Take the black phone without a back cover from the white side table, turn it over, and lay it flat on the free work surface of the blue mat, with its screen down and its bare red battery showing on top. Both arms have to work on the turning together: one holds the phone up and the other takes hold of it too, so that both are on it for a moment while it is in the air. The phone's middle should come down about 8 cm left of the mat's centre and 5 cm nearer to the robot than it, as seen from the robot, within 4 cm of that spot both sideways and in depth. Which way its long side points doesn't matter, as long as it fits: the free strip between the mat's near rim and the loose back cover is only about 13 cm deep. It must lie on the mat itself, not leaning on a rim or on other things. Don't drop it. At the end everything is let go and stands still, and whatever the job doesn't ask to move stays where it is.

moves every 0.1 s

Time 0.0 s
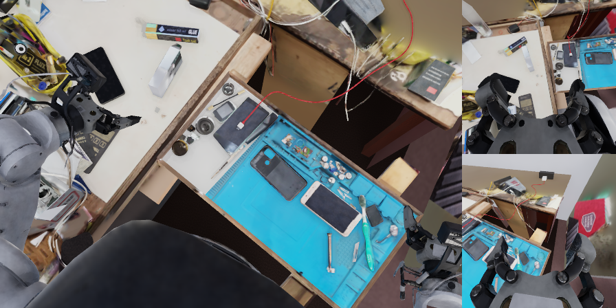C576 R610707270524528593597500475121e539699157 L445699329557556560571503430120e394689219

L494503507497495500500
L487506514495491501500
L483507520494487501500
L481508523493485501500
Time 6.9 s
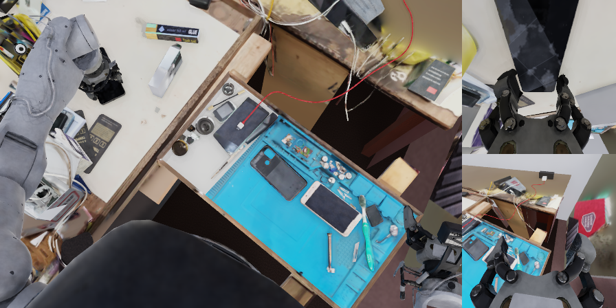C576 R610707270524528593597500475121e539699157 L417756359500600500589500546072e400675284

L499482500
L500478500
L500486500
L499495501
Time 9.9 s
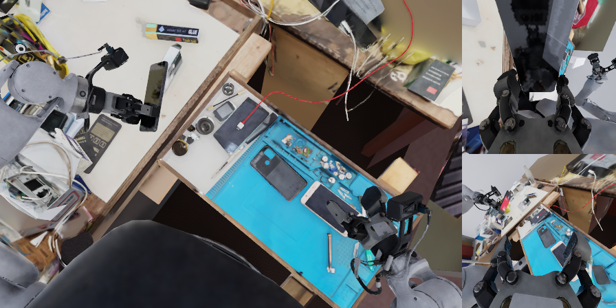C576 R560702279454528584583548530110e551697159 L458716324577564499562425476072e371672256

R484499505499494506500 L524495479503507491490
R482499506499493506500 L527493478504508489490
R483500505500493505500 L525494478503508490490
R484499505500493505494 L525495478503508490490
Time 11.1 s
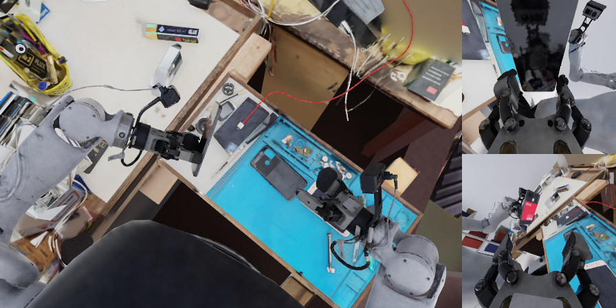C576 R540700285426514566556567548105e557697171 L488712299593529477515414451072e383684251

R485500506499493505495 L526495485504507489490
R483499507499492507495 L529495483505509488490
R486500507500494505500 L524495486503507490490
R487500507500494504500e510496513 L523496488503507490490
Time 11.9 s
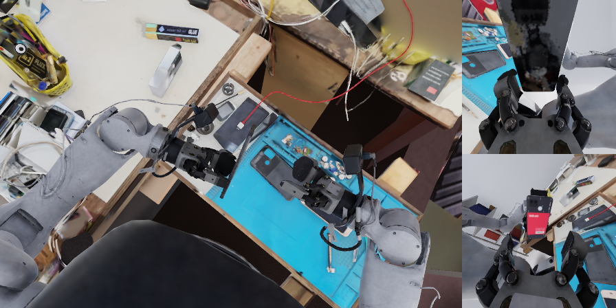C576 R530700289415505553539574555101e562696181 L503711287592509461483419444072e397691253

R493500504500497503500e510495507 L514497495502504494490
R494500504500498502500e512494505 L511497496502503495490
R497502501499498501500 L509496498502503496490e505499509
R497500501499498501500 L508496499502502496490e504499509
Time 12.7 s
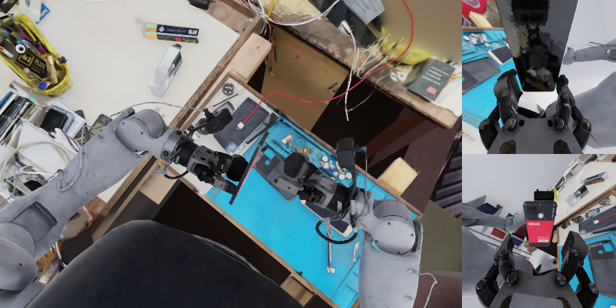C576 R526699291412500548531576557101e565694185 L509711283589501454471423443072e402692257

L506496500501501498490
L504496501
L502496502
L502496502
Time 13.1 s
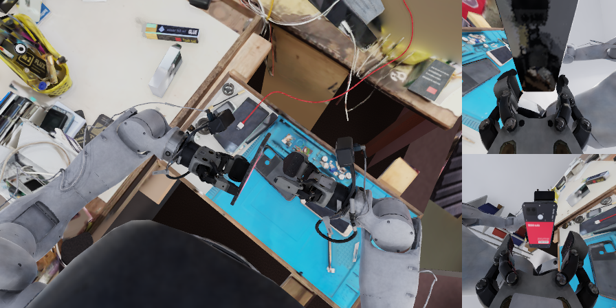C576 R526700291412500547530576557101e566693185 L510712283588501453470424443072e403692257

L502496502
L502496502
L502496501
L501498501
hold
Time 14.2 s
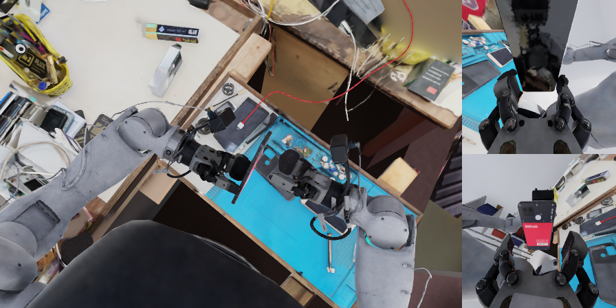C576 R522700293412500548531577557101e565694186 L511711284588500453470424442072e404692257

R486497506
R488498506
R488498505
R490498504
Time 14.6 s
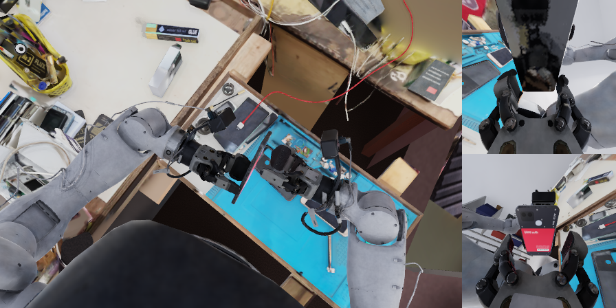C576 R519700295412500547531577557101e563694188 L511711284588500453470424442072e404692257

R492498503
R492498503
R492498504
R491498504
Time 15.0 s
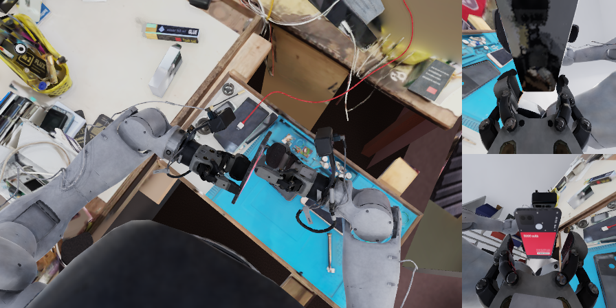C576 R516700296412500547530576557101e562695189 L511711284588500453470424442072e404692257

R494499502
R497500501500499500460
R499499500500500499460
R499499500500500500460
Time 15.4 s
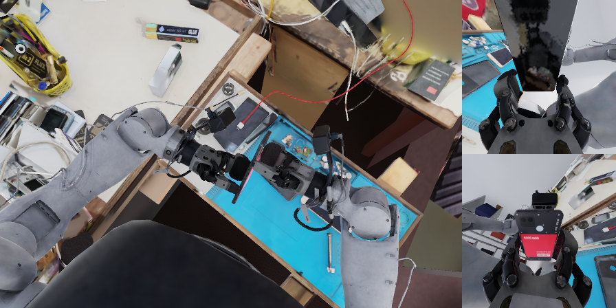C576 R515699297412500547531576557072e562695190 L511711284588500453470424442072e404692257

R499500500500500500460
R499500500500500500460
R499500500500500500460
hold
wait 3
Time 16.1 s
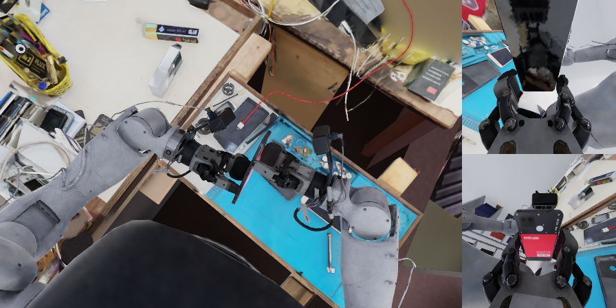C576 R515699297412500547531576557072e562695190 L511711284588500453470424442072e404692257

L500500499500500500525
L500500499500500500525
L500500500500500500521
L499501500500500500505
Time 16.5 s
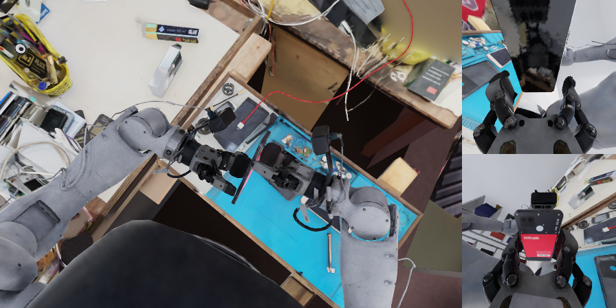C576 R515700297412500547531576557072e562695190 L511710284588500453469424442095e403692258

hold
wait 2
R508501495500499498490 L489498506
R515503490500499496490 L478495511
R516504490499498491490 L470495516502500503500
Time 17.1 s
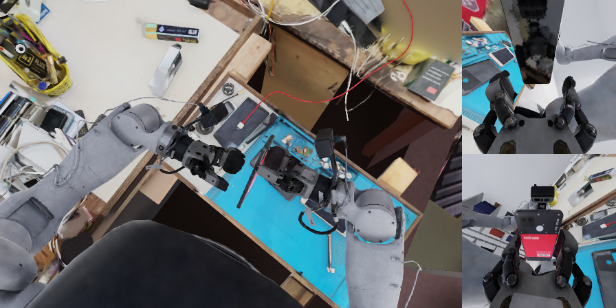C576 R518701294411504546533575557072e564694188 L505709287588500453469424442095e400690259

R511504492498497488490 L468494516503501504500
R507503495499497488490 L471495514503501504500
R506504495499497489490 L471496514504501505500e475481515
R506506494499496488490 L469494515505501506500e473477516
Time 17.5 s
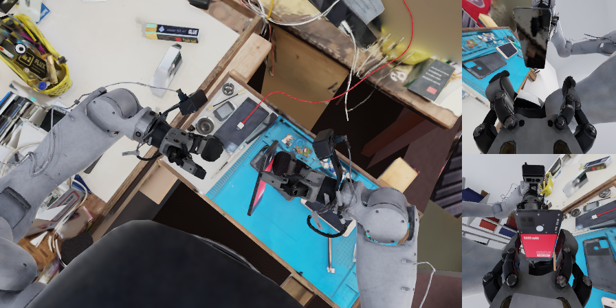C576 R520703291411520541542571557072e569691188 L493707293588507452473425439095e391684264

R506506494499496487490e518488502 L468493517506502507500
R506507494498496485490e520486502 L469492517506502506500
R506510493498495483490 L468491519505501506500
R504507495499496487490 L477493514504501505500
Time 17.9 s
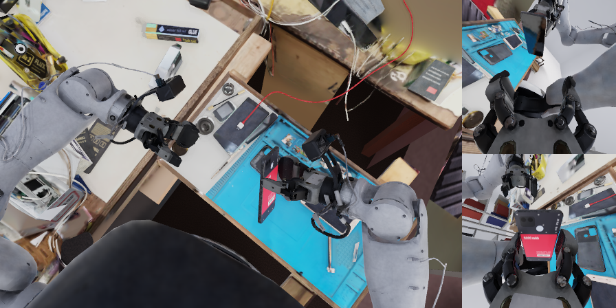C576 R522706289415539535552563558072e575687189 L481704299586518451478427435095e382676269

R503508495499496487490 L482494511504501504500e486479512
R504513492498495483490e516485504 L482494510504501503500e486478512
R503515491498495481490e519482506 L487497507503501503500
R503516492498494480490 L496499503
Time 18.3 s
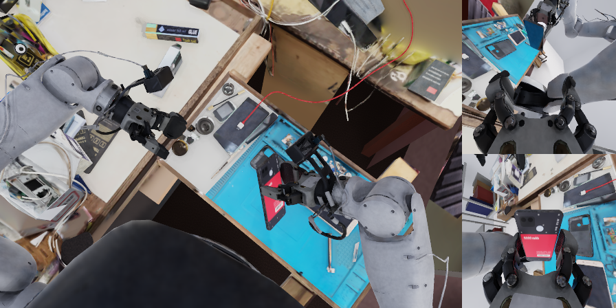C576 R523712285424559528562552559072e579682191 L475702302584523451480429433095e378670272

R501516492498494480490
R501516493498494481490
R499516493498494481490e510485514
R499518494498494481490e511483517 Le498493505
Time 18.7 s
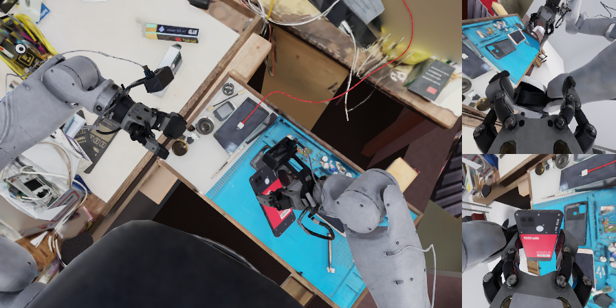C576 R523720282441578520569536563072e581679196 L475702302584523451480429433095e378669272

R501519494498494480490 Le497493505
R501520494497494480490
R497518495497493481490
R497518495498494481490e501486524
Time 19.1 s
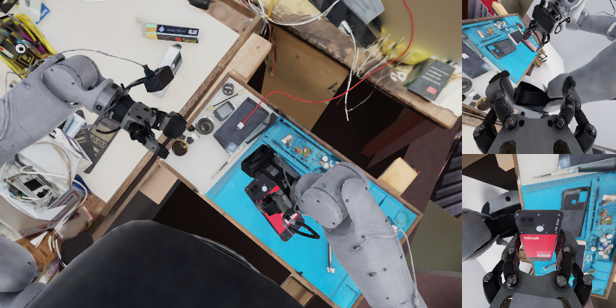C576 R523728279464592512571520567072e581676203 L475702302584523451481429432095e377668273

R498519496498494482490e502483526
R501520497498493480490
R501520498497494480490
R499520497497494481490e488490530
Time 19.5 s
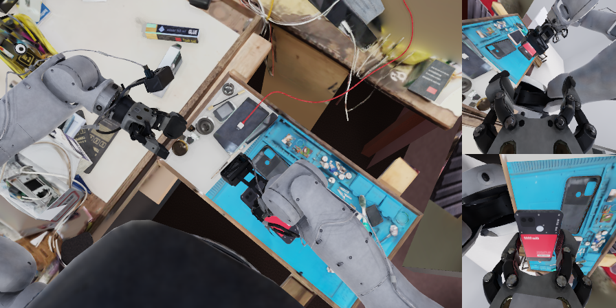C576 R522736277489599506568503573072e578673213 L475702302584523451480429433095e377668273

R499525497498495483490e489488528
R502528498499495484490
R501530498499497491490
R500528499499499497490
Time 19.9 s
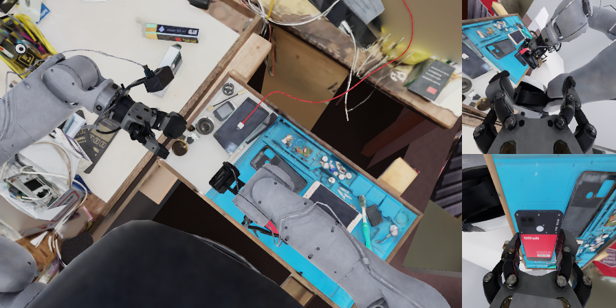C576 R522747276505600504564494577072e574671221 L475702302584523451480429432095e377668273

R501525499e498494507
R501520498e500490509
R505512502
R504510502
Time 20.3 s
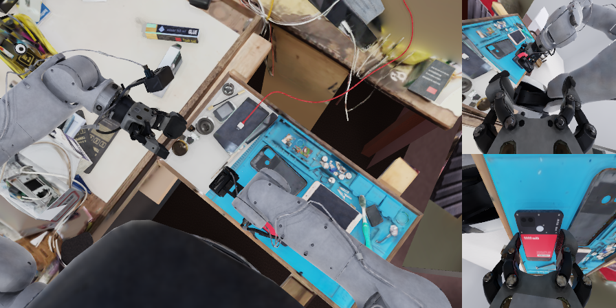C576 R521754275505600503564494577072e573670222 L475702302584523451480429432095e377668273

R502509502
R502509500e500492507
R502508500e501489509
R505505503
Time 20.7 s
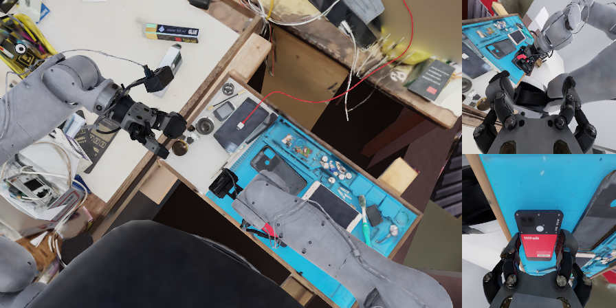C576 R521757275505600503564495577072e573668224 L475702302584523451480429432095e377668273

R504505504
R502505503
R502505502e499494505
R501504500e500494505
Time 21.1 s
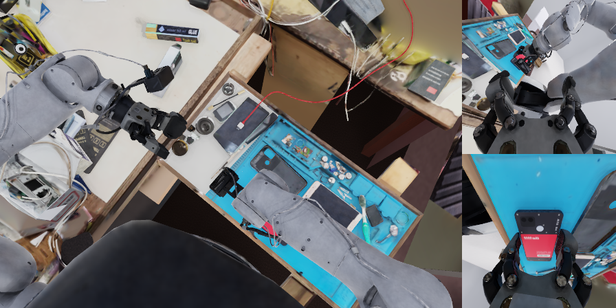C576 R521758276505600504564494576072e573667225 L475702302584523451480429432095e377668273

R502503500
R503503500
R502503500
R502503500
R502503500
R503503500
R503503499
R502503499
R502503500
R502503500
R503503499
R503503499
R502503500500500500516
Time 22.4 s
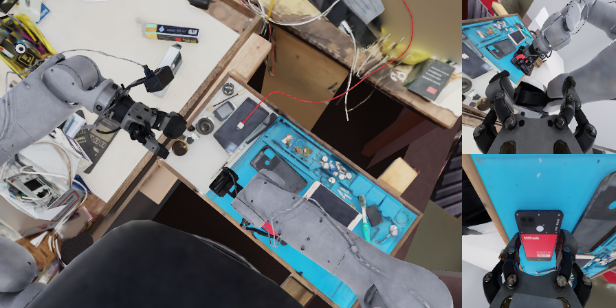C576 R521759276505600504564494577072e573666226 L475702302584523451480429432095e377668273

R502503500500500500516
R503503499500500500514
R503502500
R502501500
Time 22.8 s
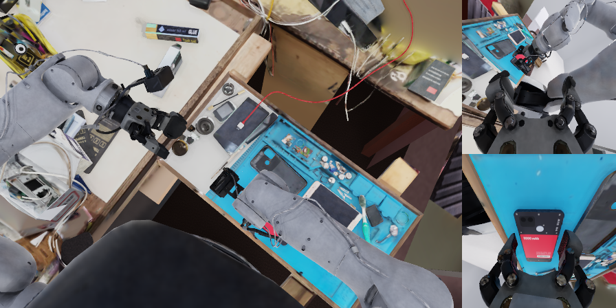C576 R522759275505600504564494577086e573666226 L475702302584523451480429432095e377668273

hold
hold
R501491500
R501482500
R501469501
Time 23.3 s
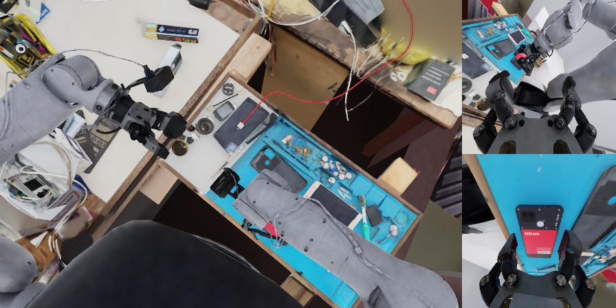C576 R522755275505600503564494577086e574664226 L475702302584523451480429432095e377668273

R501461502
R503455502e513469506
R504452501e514464507
R507457502
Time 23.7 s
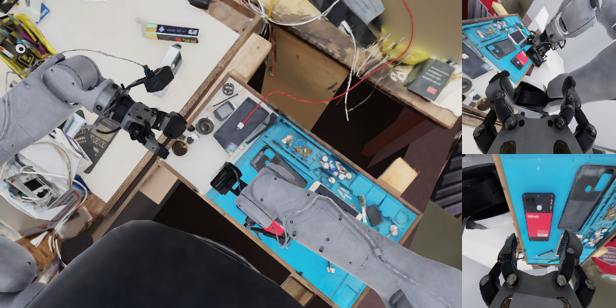C576 R523739274504600503564495577086e579655227 L475702302584523451480429432095e377668273

R506465501
R503480501
R501492501e501488503
R500498500e500491504
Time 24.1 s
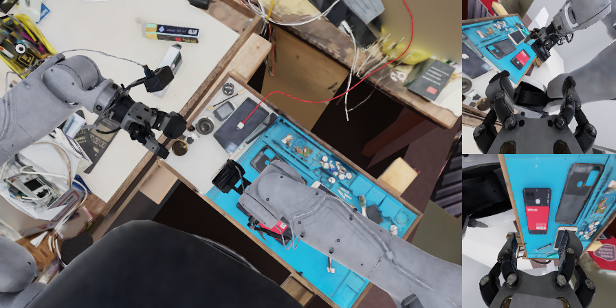C576 R524732274505600503564494576086e581650227 L475702302584523451480429432095e377668273

R501498501
R499498501
hold
hold
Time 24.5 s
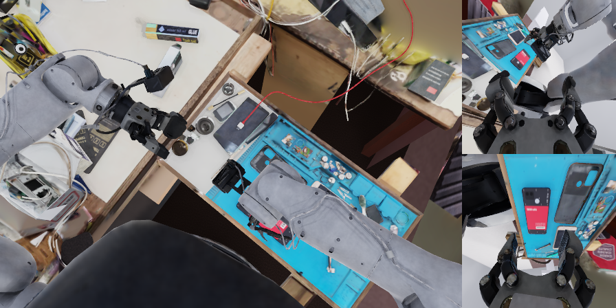C576 R524732274505600504564494577086e581649227 L475702302584523451480429432095e377668273

hold
hold
hold
hold
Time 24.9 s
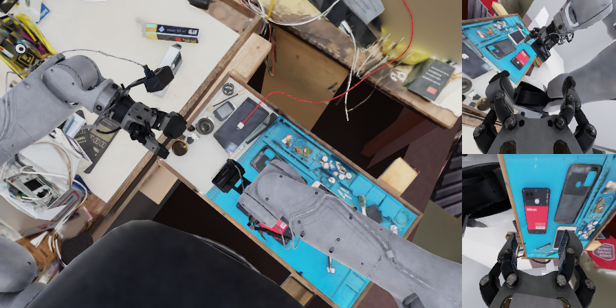C576 R524732274505600504564494577086e581649227 L475702302584523451480429432095e377668273

hold
hold
hold
hold
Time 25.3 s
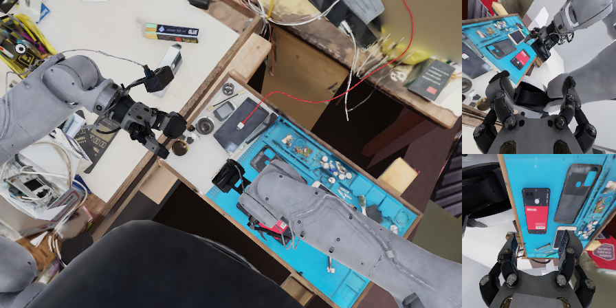C576 R524732274505600504564494577086e581649227 L475702302584523451480429432095e377668273

done
